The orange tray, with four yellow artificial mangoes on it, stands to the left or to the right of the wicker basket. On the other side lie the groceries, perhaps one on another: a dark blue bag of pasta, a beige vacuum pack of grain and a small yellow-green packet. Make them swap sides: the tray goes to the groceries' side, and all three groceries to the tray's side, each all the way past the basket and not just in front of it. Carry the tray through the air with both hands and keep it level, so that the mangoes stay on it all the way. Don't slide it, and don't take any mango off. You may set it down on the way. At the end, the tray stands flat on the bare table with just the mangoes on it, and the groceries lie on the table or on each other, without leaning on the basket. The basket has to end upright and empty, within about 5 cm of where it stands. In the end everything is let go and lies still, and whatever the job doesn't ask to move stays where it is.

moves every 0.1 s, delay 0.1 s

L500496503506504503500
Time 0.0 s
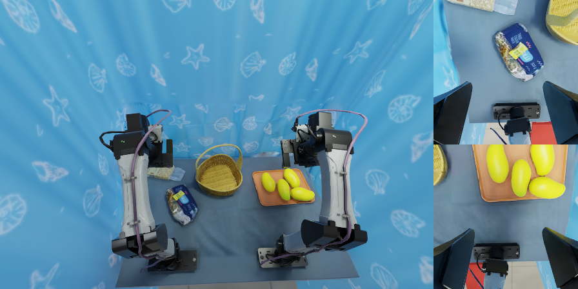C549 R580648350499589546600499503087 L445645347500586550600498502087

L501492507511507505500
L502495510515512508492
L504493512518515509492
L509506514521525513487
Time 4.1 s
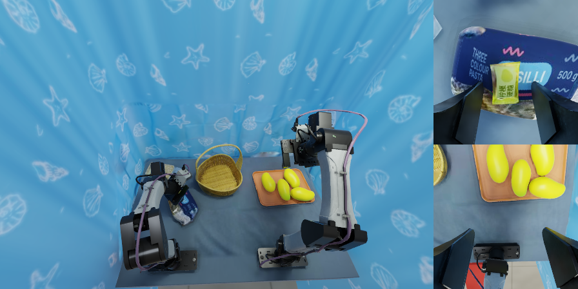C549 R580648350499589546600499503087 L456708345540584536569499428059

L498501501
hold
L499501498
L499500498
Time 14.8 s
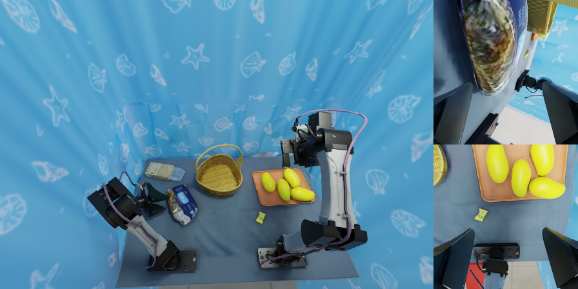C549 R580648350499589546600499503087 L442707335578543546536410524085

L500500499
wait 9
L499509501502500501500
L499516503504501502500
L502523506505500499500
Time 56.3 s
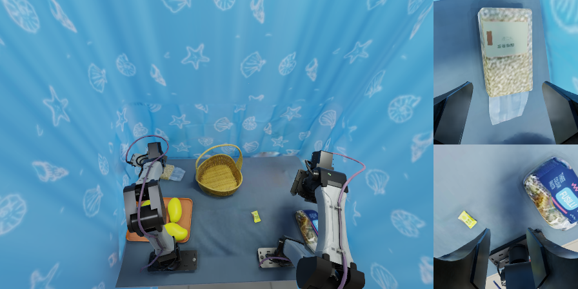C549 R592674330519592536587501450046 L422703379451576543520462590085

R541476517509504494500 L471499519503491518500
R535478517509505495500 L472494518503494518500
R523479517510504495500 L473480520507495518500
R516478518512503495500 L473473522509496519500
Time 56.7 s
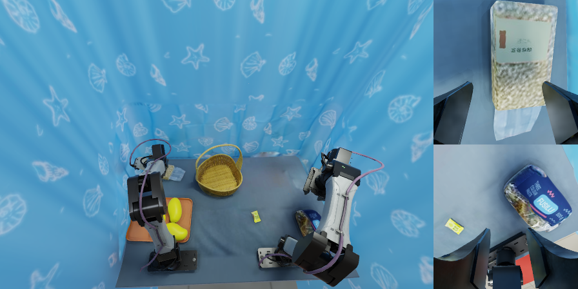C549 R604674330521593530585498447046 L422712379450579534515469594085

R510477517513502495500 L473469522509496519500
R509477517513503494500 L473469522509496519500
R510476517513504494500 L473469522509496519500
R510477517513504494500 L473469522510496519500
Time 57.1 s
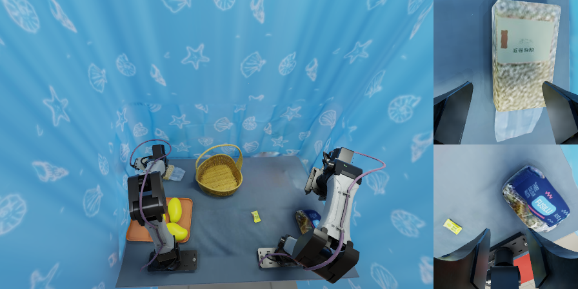C549 R605674330520593530585498448046 L422712379449579534515469594085

R509479515512504495500 L474471521509496518500
R507485512510503496500 L476476517508496516500
R505489509508503497500 L479479514507496513500
R503492506505502498500 L482485510506496510500
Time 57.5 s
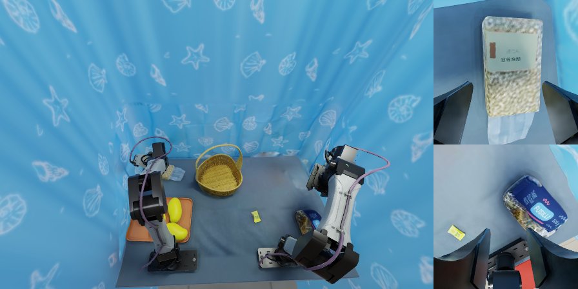C549 R606670333524590536584499446046 L419708382443574537517467593085

R502495504503501499500 L487489507505496508500
R501498502 L490492505504497505500
L494495503502498503500
L498499501
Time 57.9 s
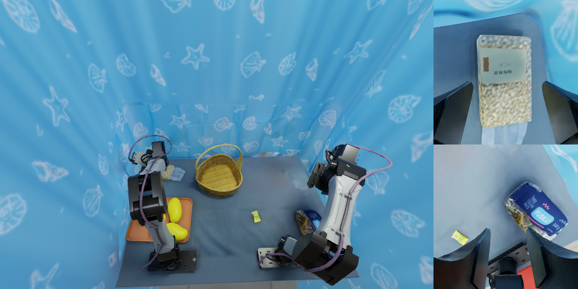C549 R607668335526588539584500445046 L415705384437568538518465592085

hold
hold
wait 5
L503506501498501498500
L504512502496501497500
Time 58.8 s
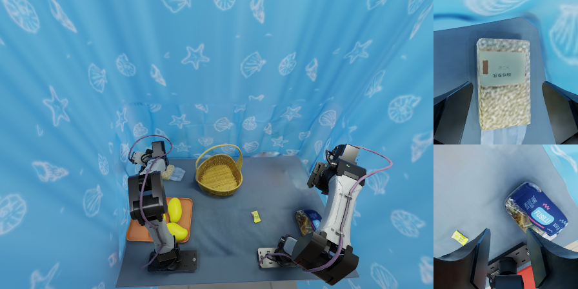C549 R607668335526588539584500445046 L415705385436567538517465592085

L504519503494501497500
L505525501492501497500
L506526498492501497500
L506524495492501497500
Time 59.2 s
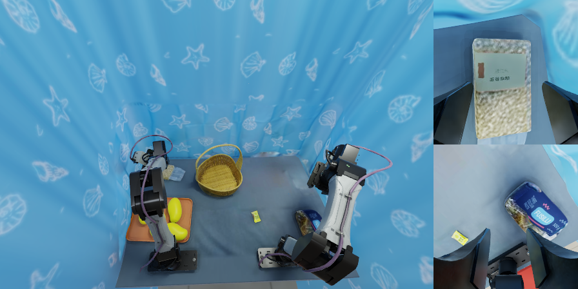C549 R607668335526588539584500445046 L414710387436568536517468593085

L507520498490500498500
L507517502487500499500
L507515501483500500500
L506515495479500501500
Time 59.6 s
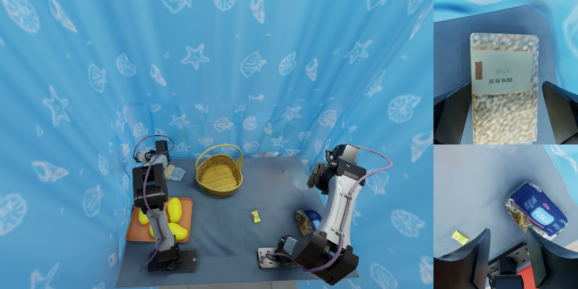C549 R607668335526588539584500445046 L415715389437571531518475595086

L505515491478500502500
L505515489478500502500
L504514488482500502500
L504513489486500502500
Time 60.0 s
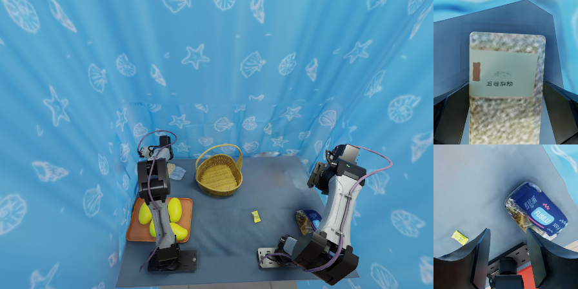C549 R607668335526588539584500445046 L415718392435574519519491598086

L504510489490500501500
L503507489492500500500
L503505490494500500500
L503504490495500500500
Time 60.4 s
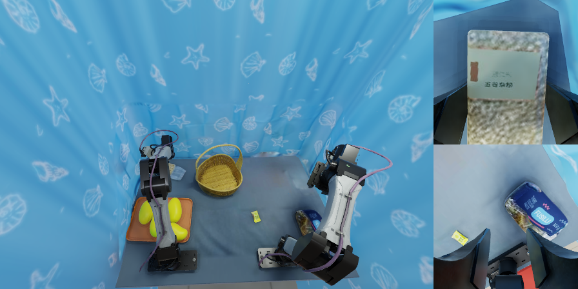C549 R607668335526588539584500445046 L416720392434574515519496598086

L503504490495500500500
L502504490495500500500
L502504490495500500500
L501504491496499500500
L500503492496499500500
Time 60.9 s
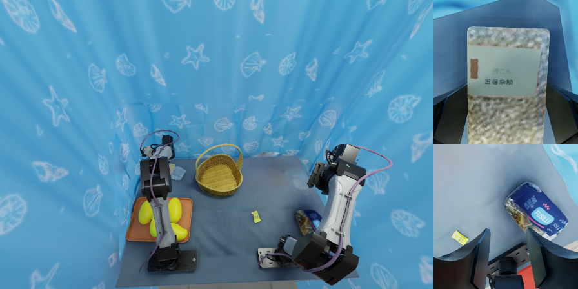C549 R607668335526588539584500445046 L416720392434574515519497598086

L500503492496499500500
L500503493496499500500
L499504494497500500500
L499503495
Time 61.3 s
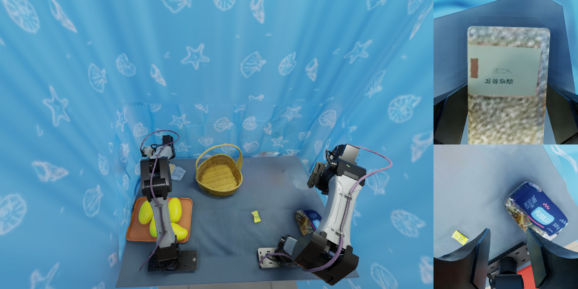C549 R607668335525588539584500445046 L417720391434574513519499598086

L499503496
L499503496
L499503497
L499503497
L499502497
L500503497
L500503497
L500502497
L500501498
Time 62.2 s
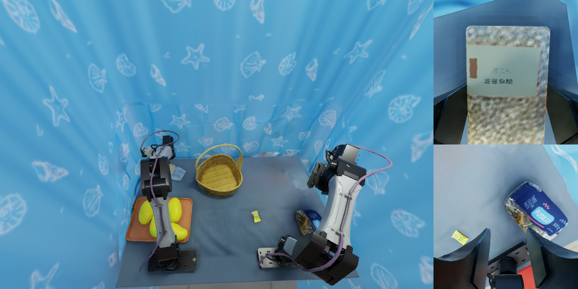C549 R607668335525588539584500445046 L417720390434574512519500598086

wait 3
L500499502
L500499502
L500499502
L500499502
L500499502
L500499502
L500499501501500500460
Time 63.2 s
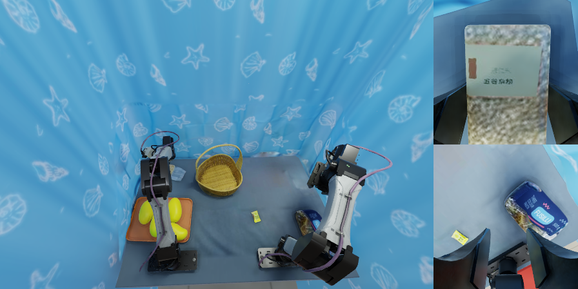C549 R607668335525588539584500445046 L417721389434575512519501598086

L500499501500500500460
L499491503502499500460
L498484506503499501460
L497471510506500501460
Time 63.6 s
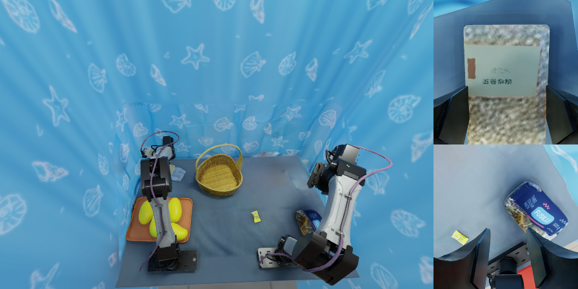C549 R607668335525588539584500445046 L417721389434574512519501598079

L497458515509500502460
L498447516511503503490
L500436518514506503490
L505422503516514503490
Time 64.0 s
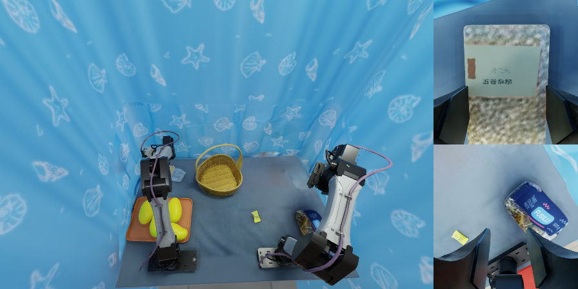C549 R607668335525588539584500445046 L417720388435575510521505598079

L511410487517521503490
L520409465516528503490
L525413458515531502490
L532426454513532501490
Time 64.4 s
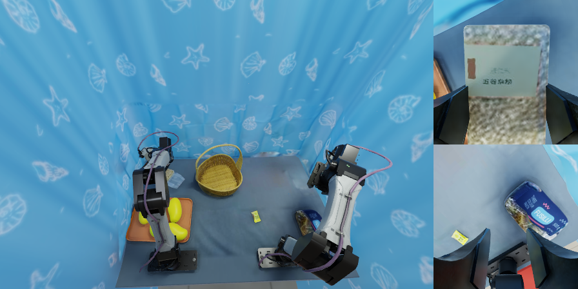C549 R607668335525588539584500445046 L421705373438576520539507592079

L538436452511532501490
L546446451510530500490
L551453447508528499490
L558461452509524498490
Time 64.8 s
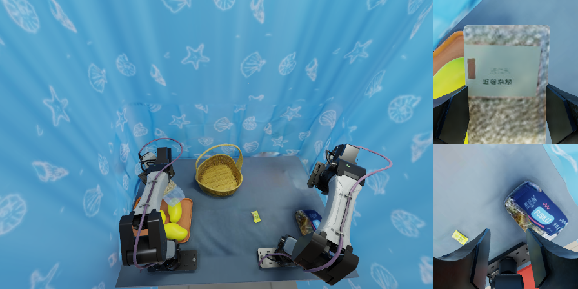C549 R607668335525588539584500445046 L433690352447576539564505576079

L562468457510520497490
L568476469511516496490
L569480477512511495490
L574482487513509493490
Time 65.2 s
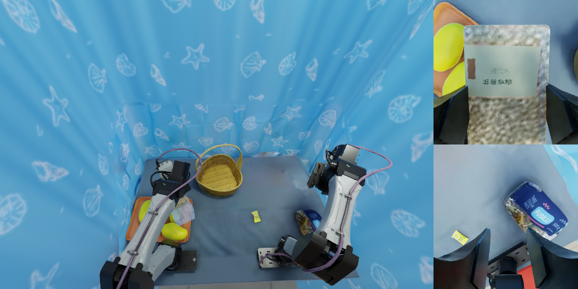C549 R607668335525588539584500445046 L455684337462576553584505553079

L578481494514507491490
L586478504514508489490
L593474512514510487490
L599469519514513485490
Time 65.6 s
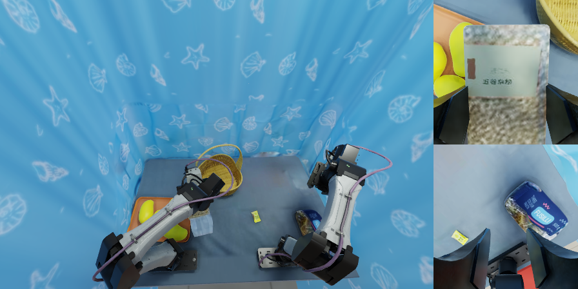C549 R607668335525588539584500445046 L481686331474576559594507533079

L602467522513516484490
L605465529513519484490
L609464533513522483490
L609466538513525483490
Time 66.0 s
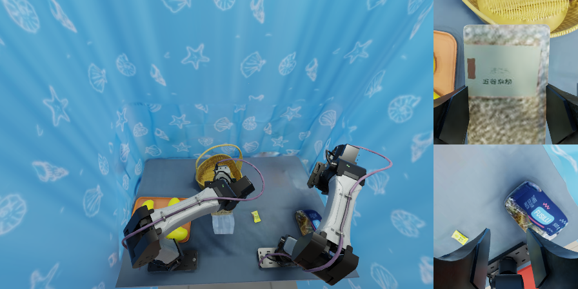C549 R607668335525588539584500445046 L508685334487575564599505513079

L609468540512527483490
L607472544511528484490
L607474546510528484490
L604478549509528484490
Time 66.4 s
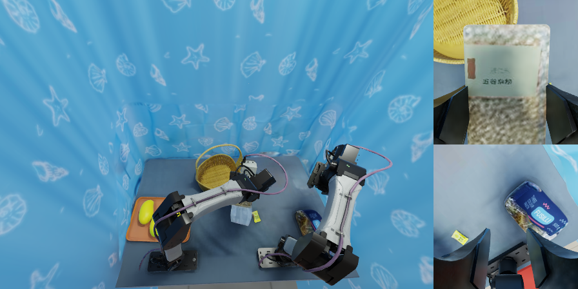C549 R607668335525588539584500445046 L534687344504575566599505488079

L601480551509527484490
L596483554509526485490
L592485558509524485490
L589483558510521483490
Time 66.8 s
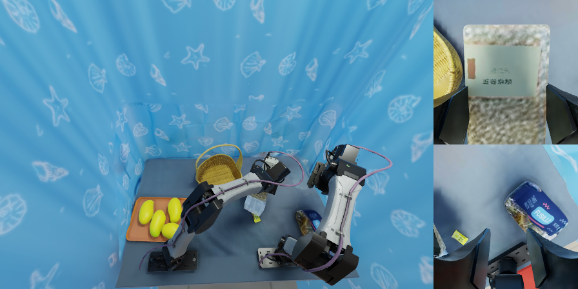C549 R607668335525588539584500445046 L558696356520577561593506463079

L586481557511519480490
L573480548513514478490
L561479540514509476490
L545486528511505478490
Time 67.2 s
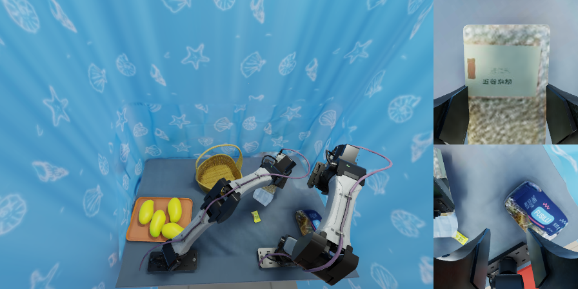C549 R607668335525588539584500445046 L575707369530576558586504449079

L537491523509503480490
L531498519508502482490
L526506517506502485490
L525505516506501485490
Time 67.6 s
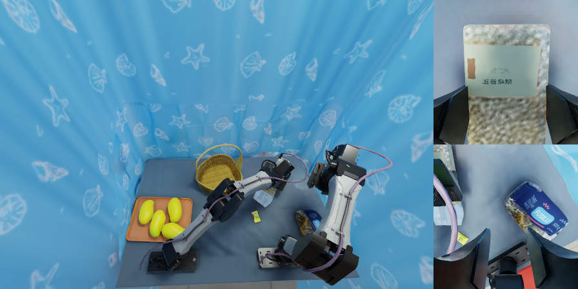C549 R607668335525588539584500445046 L578717371533575557585504447079

L525499516506501485490
L521499514505501487490
L517504511503501490490
L511506508501500493490
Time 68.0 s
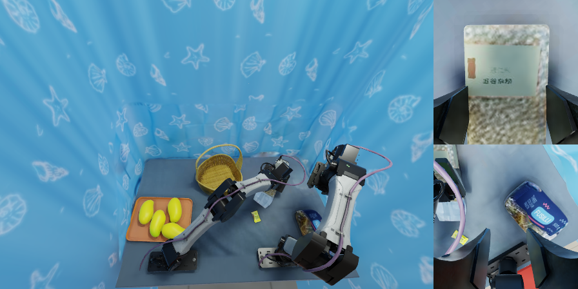C549 R607668335525588539584500445046 L580720371535573558584502446079

L507509505500500495490
L503506502498500498490
L498503499496500500490
L498503499497500500490
L500503500497500499490
L499503500497500499490
L500503500497500499490
L499503500497500499490
L500503500497500499490
L500503500497500499490
L500503500
L500502500
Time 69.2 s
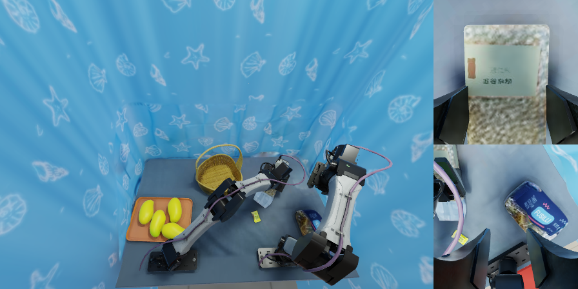C549 R607668335525588539584500445046 L580720372536573558584501446079

L500502500
L500502500
hold
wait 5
L500501500500500500514
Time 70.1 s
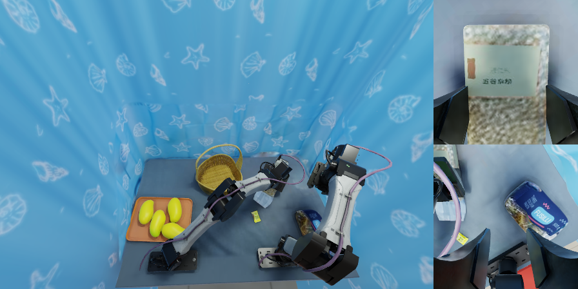C549 R607668335525588539584500445046 L580721372536574557584500446079

L500500499500500500510
L499491499500500499509
L500482497501501498500
L496467495
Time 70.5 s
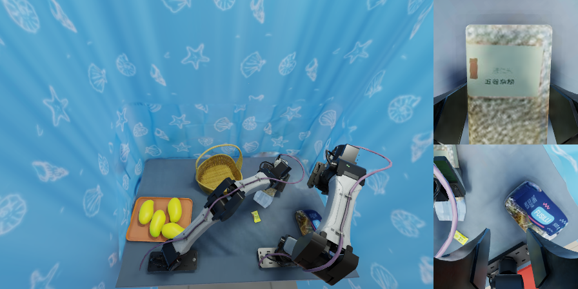C549 R607668335525588539584500445046 L580721372536575556585499447087

L493450494503500498500
L494429496505500498500
L495408498505500497500
L507397506509500491500
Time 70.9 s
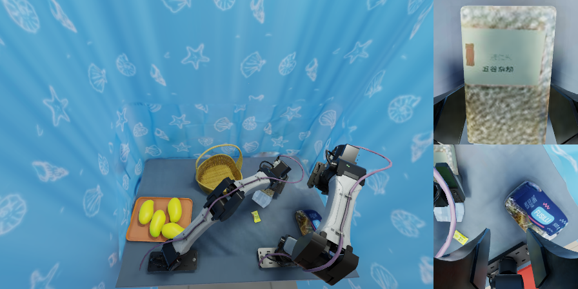C549 R607668335525588539584500445046 L576721368531580551584501446087

L518392513514500485500
L515412512513500486500
L511432509511500489500
L508443507510500490500
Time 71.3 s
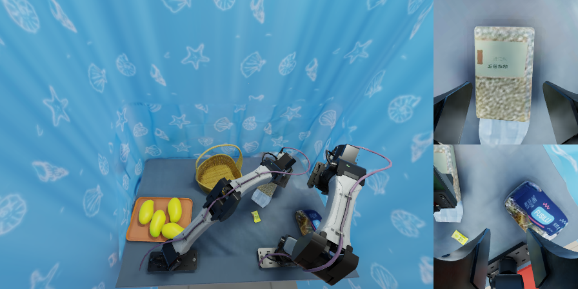C549 R607668335525588539584500445046 L578706370534578552584499446087

L508446507510500490500
L509447507511500490500
L509447507511500490500
L509449507510500490500
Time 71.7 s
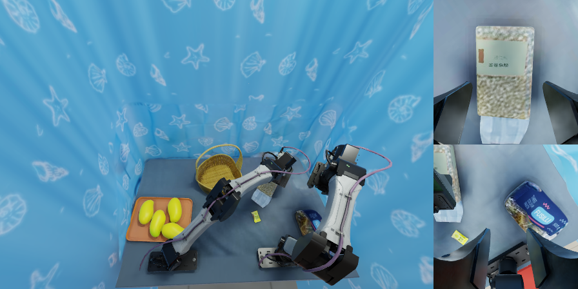C549 R607668335525588539584500445046 L577705369534578553584499446087

L509455506509500491500
L508468505507500493500
L507484503504501496500
L505497501
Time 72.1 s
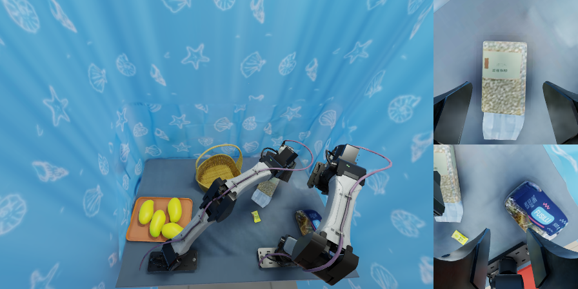C549 R607668335525588539584500445046 L579693372539571559585497447087

L503503500
L502503499
L501503500
L501503500
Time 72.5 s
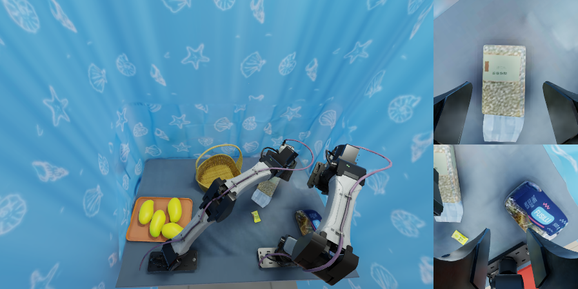C549 R607668335525588539584500445046 L579692372540570559584497447087

L501503499
L501503499
L501503499
L501503500
L501503500
L501503500
L501503499
L501504499
L500505499
L500505499
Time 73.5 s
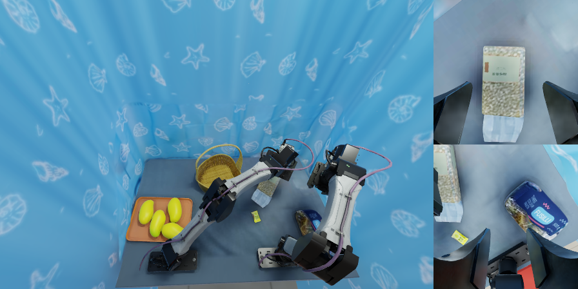C549 R607668335525588539584500445046 L580691372540569560584497446087

L500506499
L500506499
L500505499
L499505499
L499505499
L499505499
L499505499
L499505500
L499505500
L499504499
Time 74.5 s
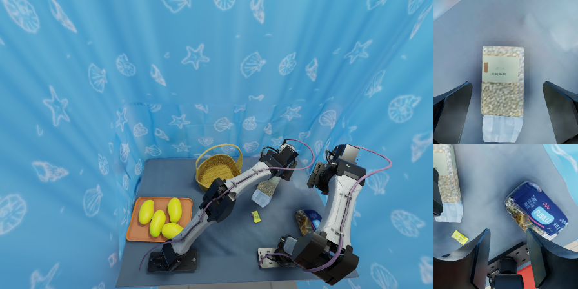C549 R607668335525588539584500445046 L580691372541570559584496446087

L499502499
hold
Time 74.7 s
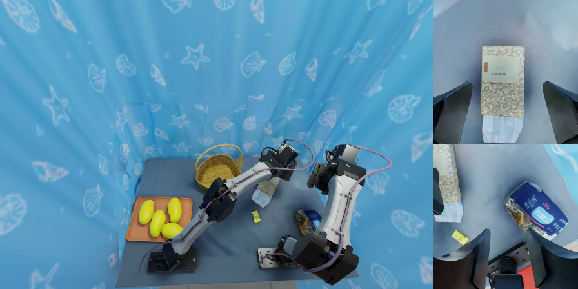C549 R607668335525588539584500445046 L580692372541570559584497446087

done
